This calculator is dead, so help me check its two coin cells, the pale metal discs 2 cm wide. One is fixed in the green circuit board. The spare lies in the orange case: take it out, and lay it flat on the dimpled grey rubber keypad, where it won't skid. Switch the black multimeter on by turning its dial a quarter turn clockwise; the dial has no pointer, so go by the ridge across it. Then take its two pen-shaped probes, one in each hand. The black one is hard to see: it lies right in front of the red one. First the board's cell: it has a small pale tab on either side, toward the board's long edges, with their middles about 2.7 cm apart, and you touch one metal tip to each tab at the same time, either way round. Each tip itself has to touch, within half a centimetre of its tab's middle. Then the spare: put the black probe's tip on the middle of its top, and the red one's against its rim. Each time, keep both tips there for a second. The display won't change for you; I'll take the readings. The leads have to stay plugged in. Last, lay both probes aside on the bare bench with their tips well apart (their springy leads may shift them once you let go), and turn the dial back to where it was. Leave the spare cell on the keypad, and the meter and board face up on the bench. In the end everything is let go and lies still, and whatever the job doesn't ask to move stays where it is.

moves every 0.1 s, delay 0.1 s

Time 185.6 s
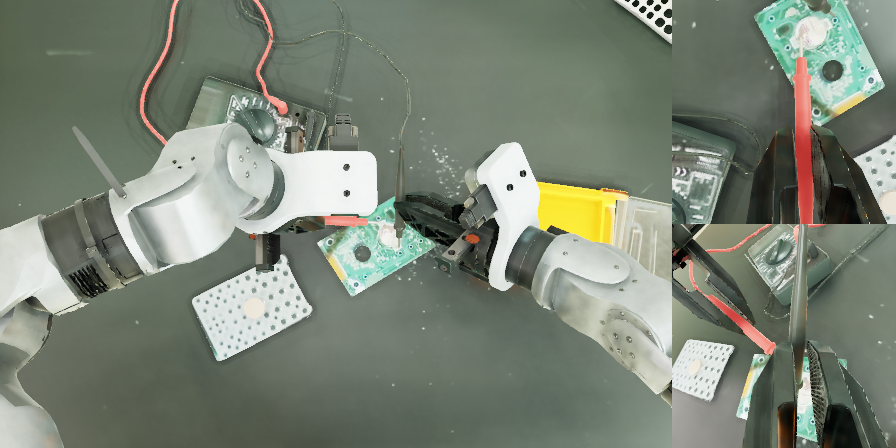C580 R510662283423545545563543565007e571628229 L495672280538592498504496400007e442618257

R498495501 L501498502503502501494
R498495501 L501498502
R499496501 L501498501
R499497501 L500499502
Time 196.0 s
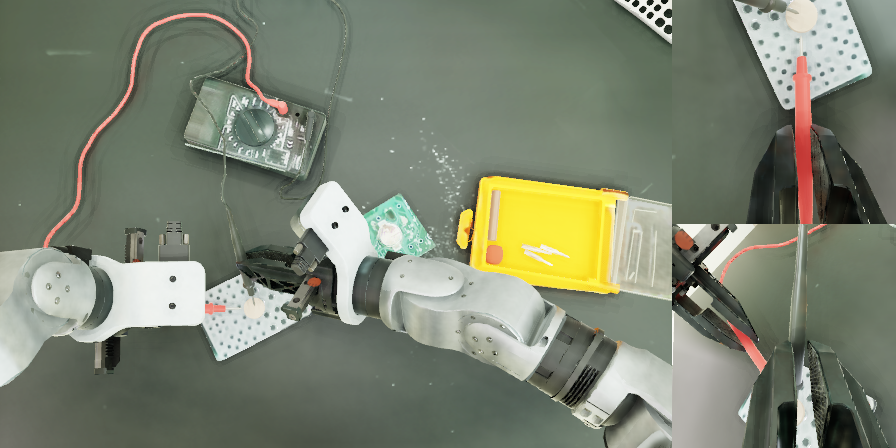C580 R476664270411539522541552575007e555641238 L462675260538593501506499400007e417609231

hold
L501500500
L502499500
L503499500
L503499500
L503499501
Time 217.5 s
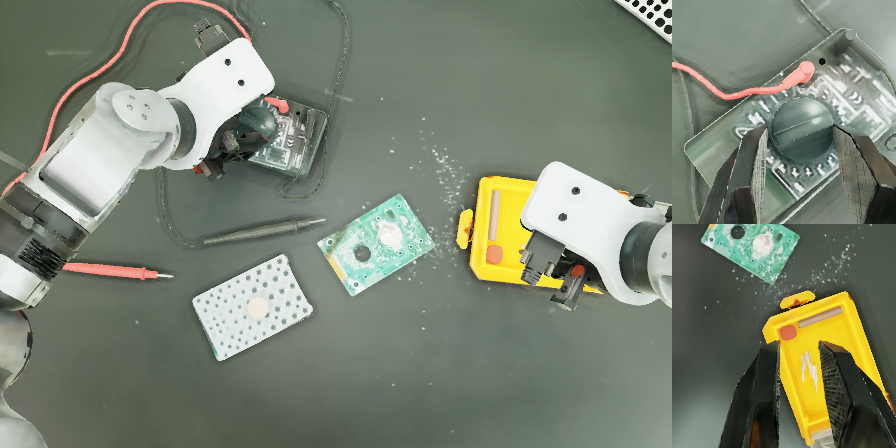C580 R534652272457587525545497589020e574597226 L480674304544584532560499420035e437622253

L499502498498475500490
L499502498498475500490
L499501497498476500490e513525495
L499502497498476500490e516527495
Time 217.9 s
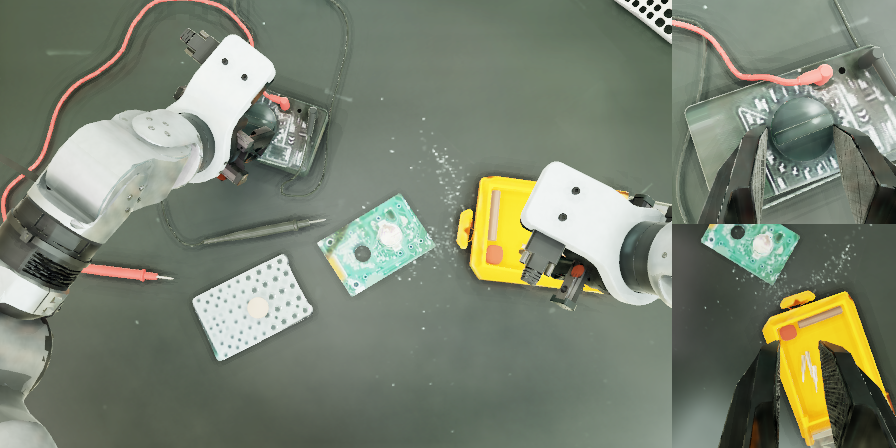C580 R534652272457587525545497589020e574597226 L480674306532584544581499442035e439628252

L497501497498476500490
L497502495498476500490
L498502495498477500490
L498502496498477500490
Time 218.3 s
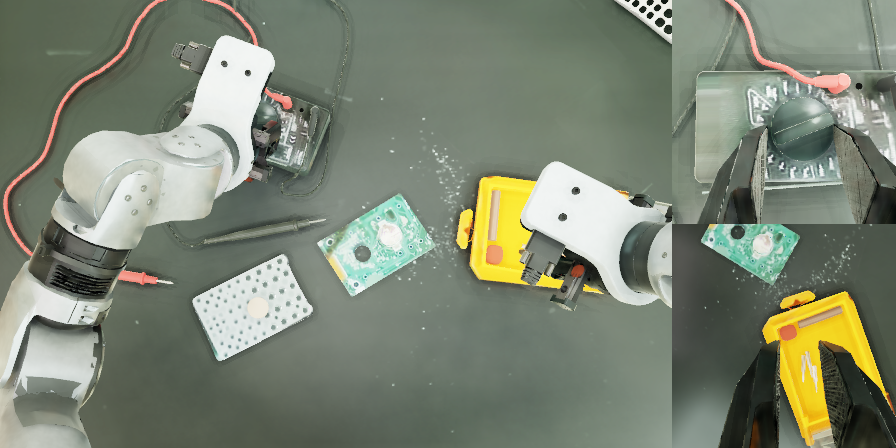C580 R534652272457587525545497589020e574597226 L480674307518584551595498469035e446636250

L498502496498477500490
L498502497498477500490e515510496
L497502497498477500490e513508496
L498503497498476500490
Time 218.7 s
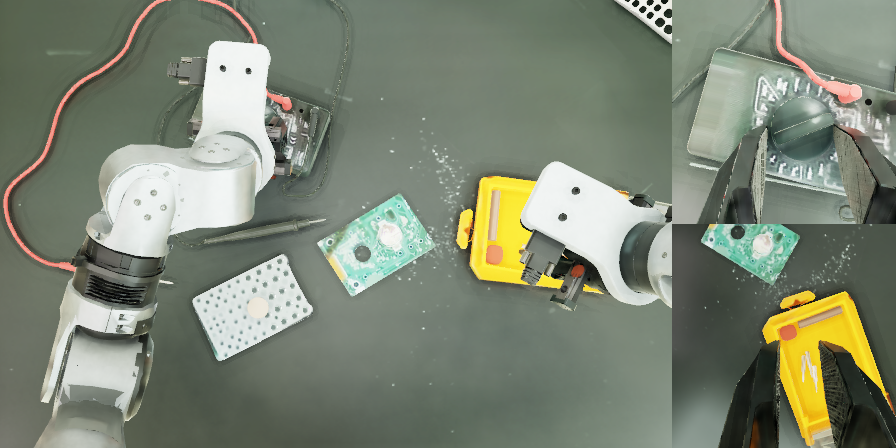C580 R534652272457587525545497589020e574597226 L479674307504585553600498496035e453641248

L498502498499475500490
L498502498499484500490
L498502498499493500490
L499503498
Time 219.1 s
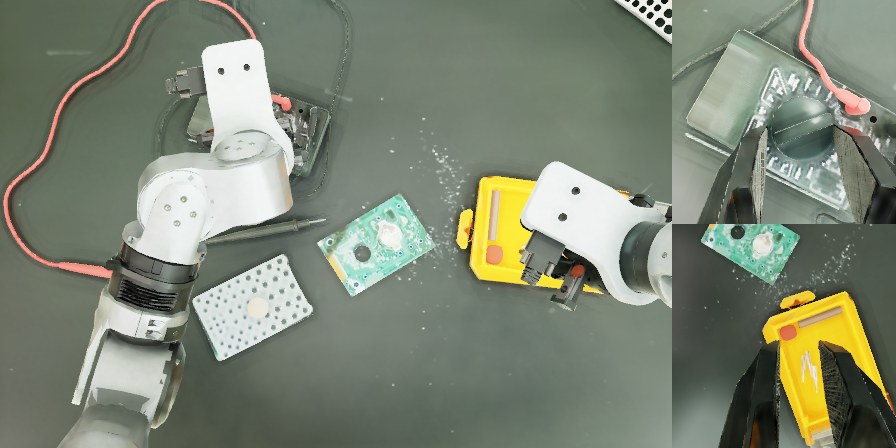C580 R534652272457587525545497589020e574597226 L479674307492585552598498520035e458643247

L499503498
L499502498
L499502498
L499503498
L499502498
L499501498500499501514
L500500498500499501506
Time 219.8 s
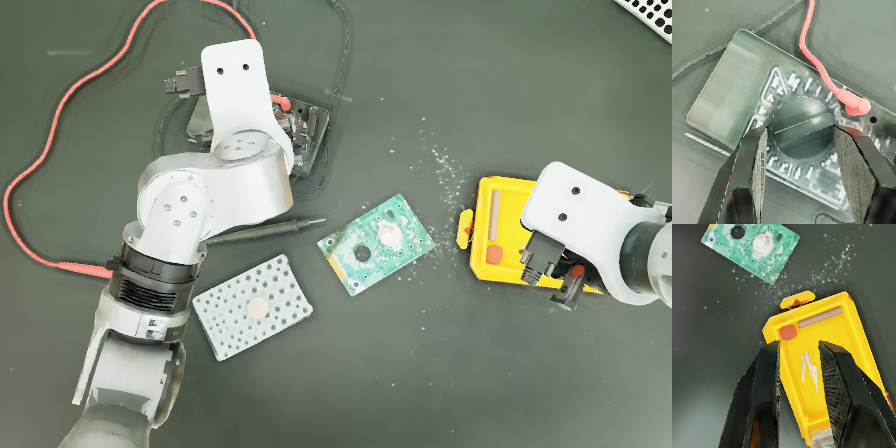C580 R534652272457587525545497589020e574597226 L478674307491585551598498520036e458643247

L499497498
L501495499
L502489499500501499506
L504484501501502498506
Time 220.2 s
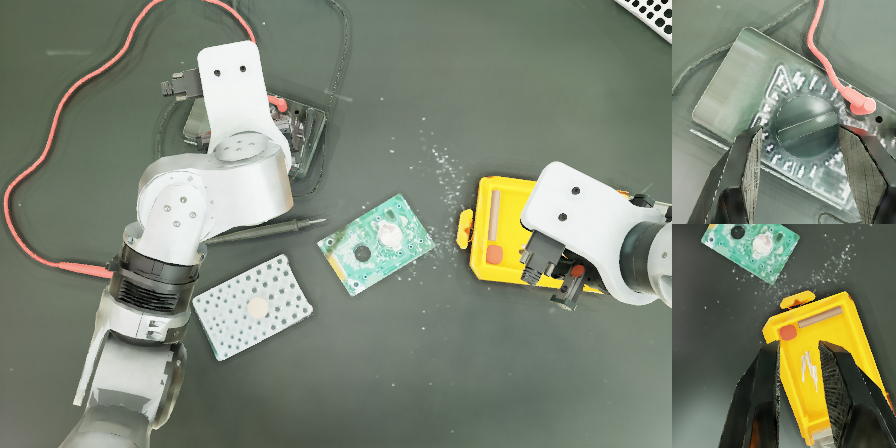C580 R534652272457587525545497589020e574597226 L477674306488586550598501522042e458643247

L502474502505509499500
L500467504510516499500
L489467503512521499500
L482471501511523498500
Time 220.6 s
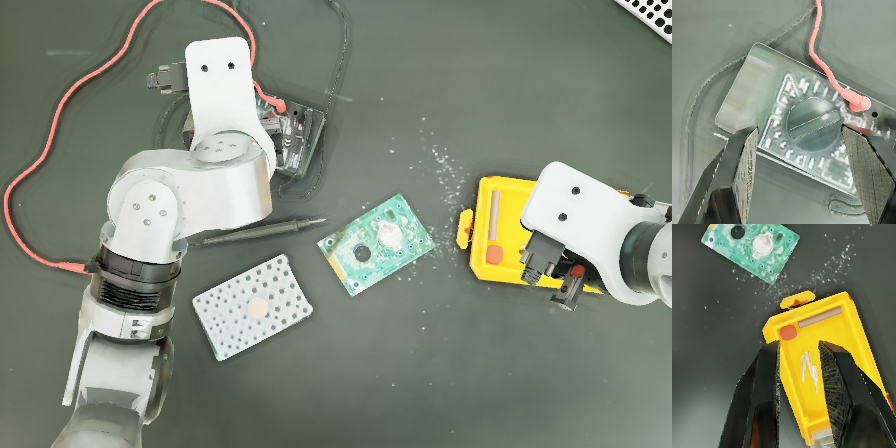C580 R534652272457587525545497589020e574597226 L474668306493584554599501513046e454642247

L477475496509523497500
L477476493508523497500
L475477488508519497500e455484482
L473477485508515497500e455484476
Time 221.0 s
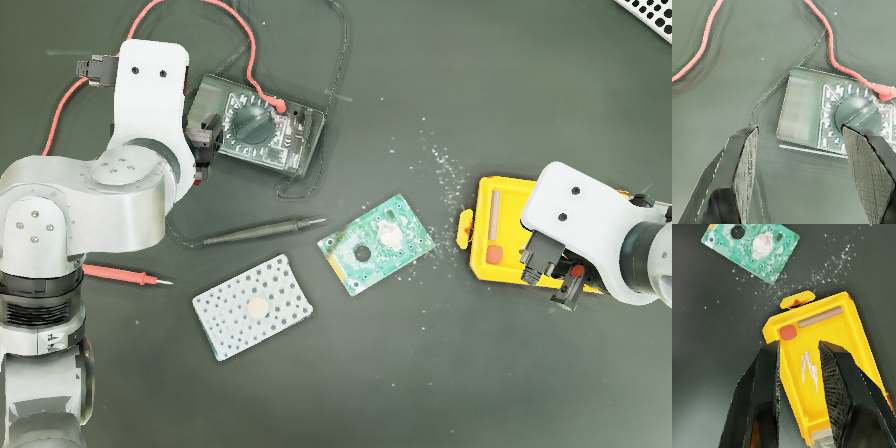C580 R534652272457587525545497589020e574597226 L464661304508579561599499488046e441639245

L473478484509512497500
L479477485509512495500
L471476485510510497500
L470475487510508498500e467473461
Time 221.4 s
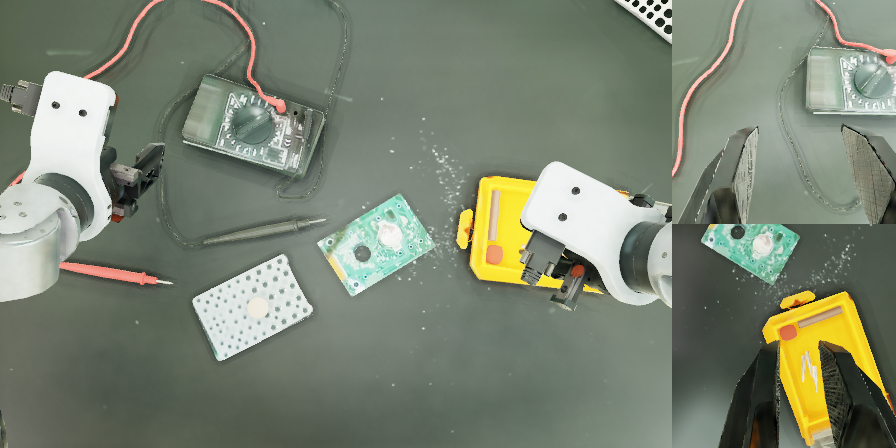C580 R534652272457587525545497589020e574597226 L454657297521575563596496473046e427634235

L479479494509506499500e475474470
L487478498509506498500
L490481498508506497500
L485482496507504499500
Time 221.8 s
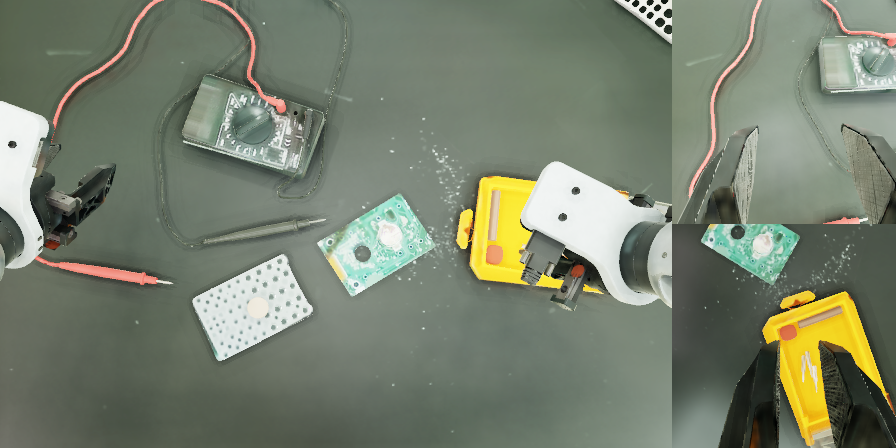C580 R534652272457587525545497589020e574597226 L446653292527571565594495466046e419627225

L487482499508503499500
L489483500507503500500
L490485501506502501500
L491485501506502501500
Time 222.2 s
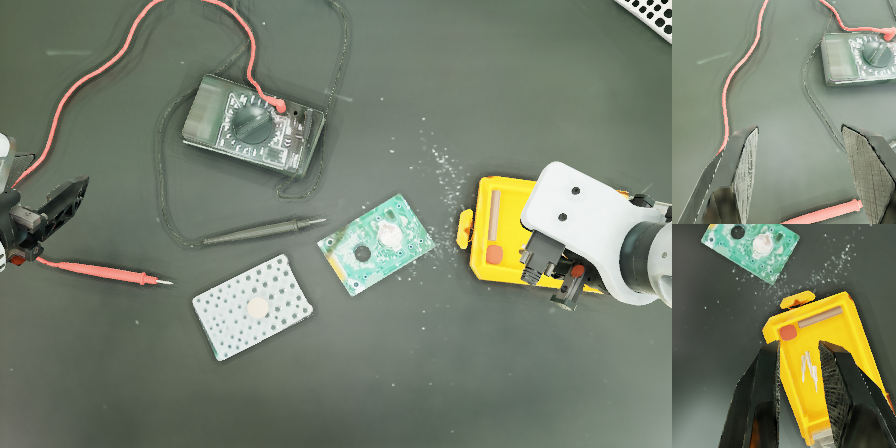C580 R534652272457587525545497589020e574597226 L442651290531569566593494463046e417624219

L491487500505502500500
L490487500505502501500
L490487501505501501500
L493489502505501501500
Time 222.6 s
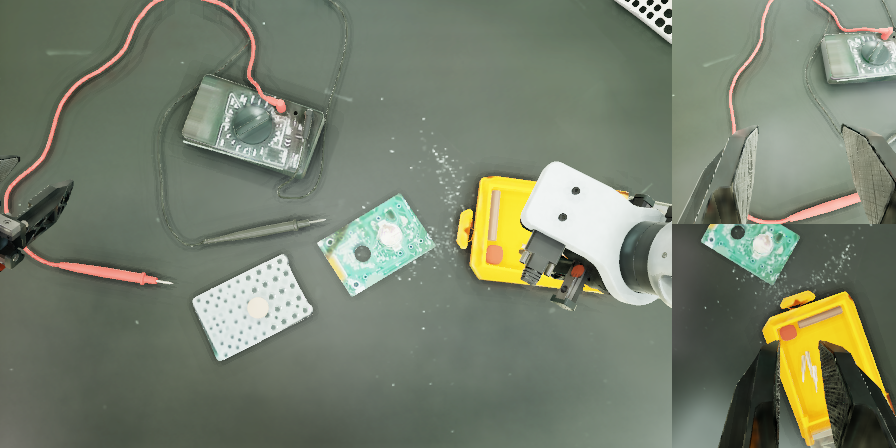C580 R534652272457587525545497589020e574597226 L440649289533567567592494460046e416623216

L496490503504500501500
L497492503503500502500
L497493503503500501500
L498493503503500501500
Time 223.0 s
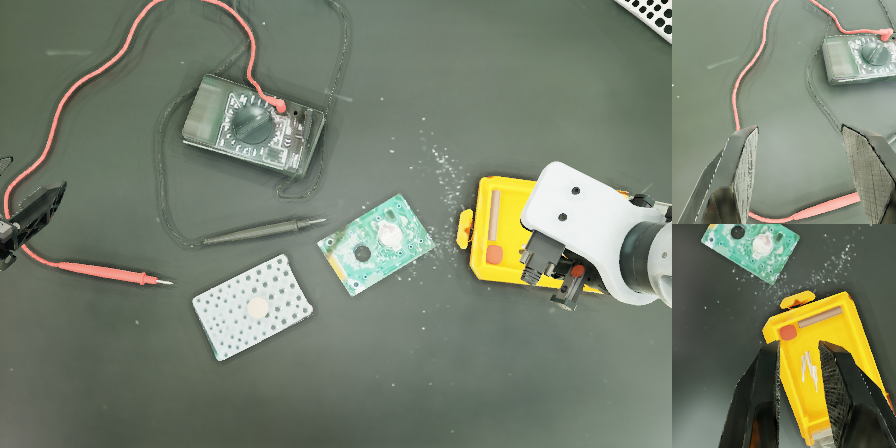C580 R534652272457587525545497589020e574597226 L439649289533566567591495460046e416622215

L498492503503500501500
L498495502
L499497501
hold
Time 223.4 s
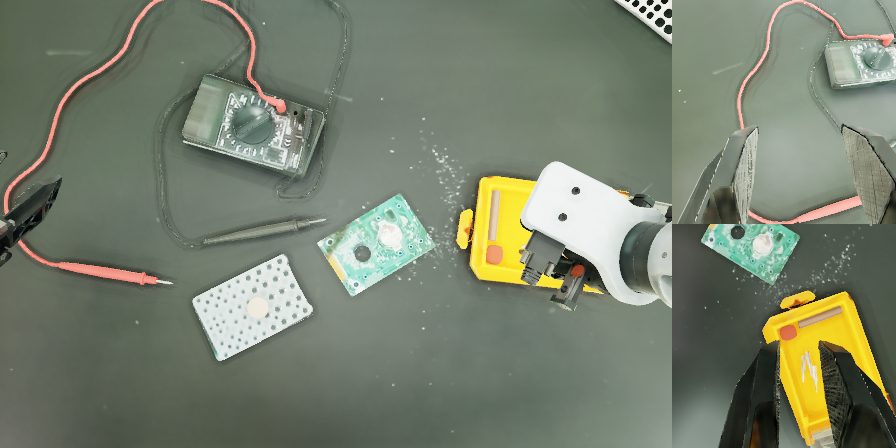C580 R534652272457587525545497589020e574597226 L439647289533565569591496460046e416622215

hold
hold
hold
hold
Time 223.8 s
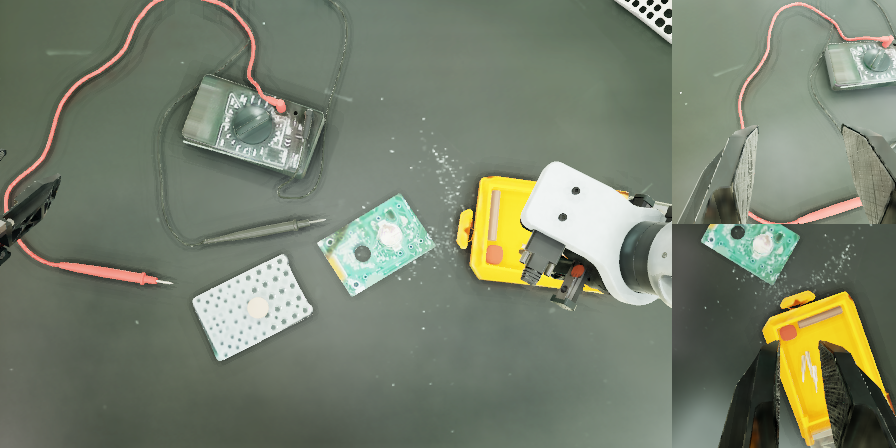C580 R534652272457587525545497589020e574597226 L438647290533564569591497460046e416622215

hold
hold
hold
hold
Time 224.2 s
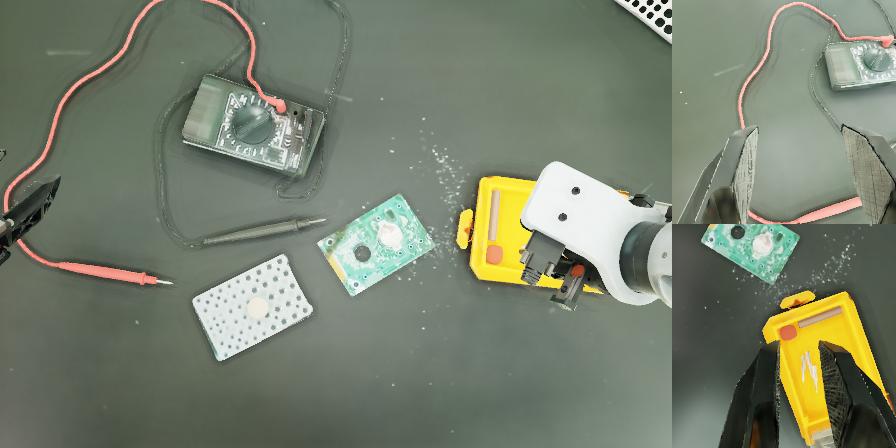C580 R534652272457587525545497589020e574597226 L438647290533564569591497460046e416622215

hold
hold
hold
hold
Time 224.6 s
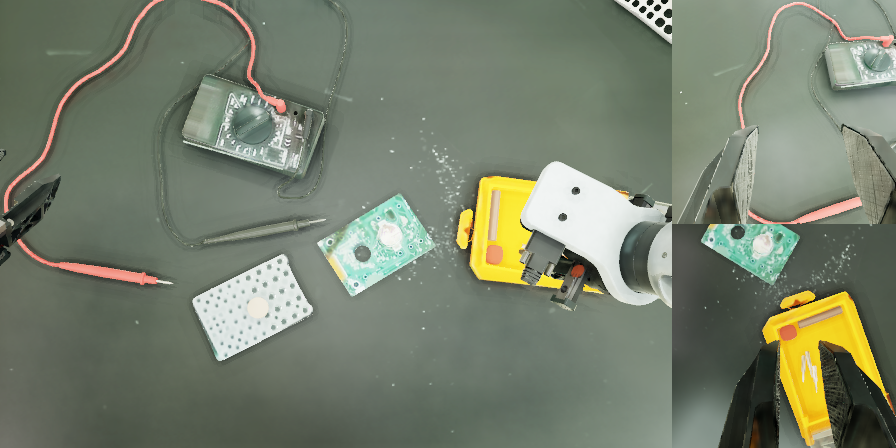C580 R534652272457587525545497589020e574597226 L438647290533564569591497460046e416622215

hold
hold
hold
hold
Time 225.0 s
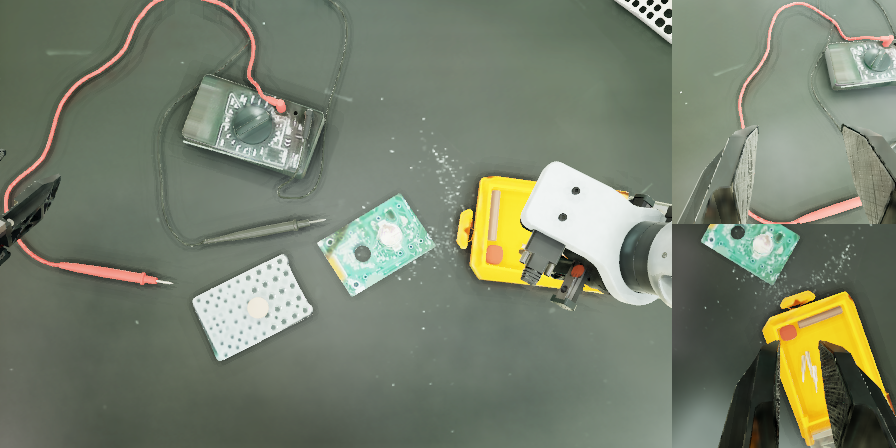C580 R534652272457587525545497589020e574597226 L438647290533564569591497460046e416622215

done
